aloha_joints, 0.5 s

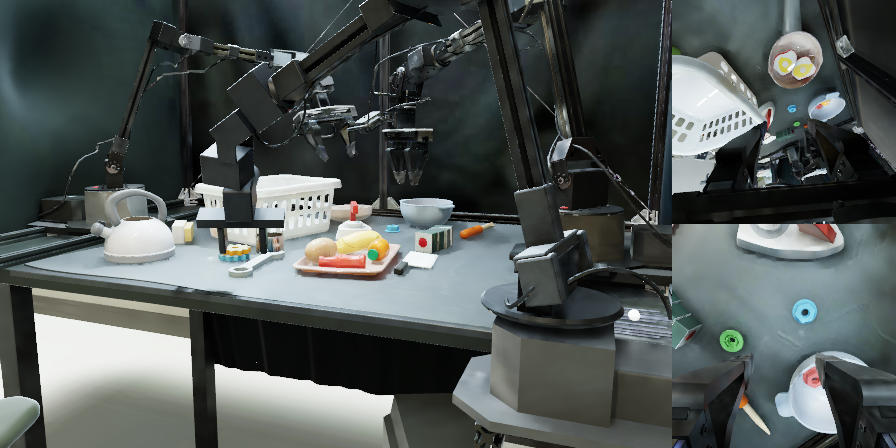R joints -35 16 0 3 75 -80, 230 -119 116, -6 1 -100, 71 70 -4, 50. L joints 44 21 -12 -19 72 -96, 284 64 162, -12 -35 -93, 81 -58 11, 60. Camera -1022 -497 248, 90 39 -17, 40 -92 -1
[0.771, 0.365, -0.213, -0.338, 1.257, -1.675, 0.95, -0.618, 0.276, 0.006, 0.059, 1.301, -1.391, 0.79]

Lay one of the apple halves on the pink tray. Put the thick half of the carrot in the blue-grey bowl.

[0.737, 0.498, -0.402, -0.186, 1.412, -2.139, 0.97, -0.432, 0.195, 0.103, 0.044, 1.352, -1.417, 0.81]
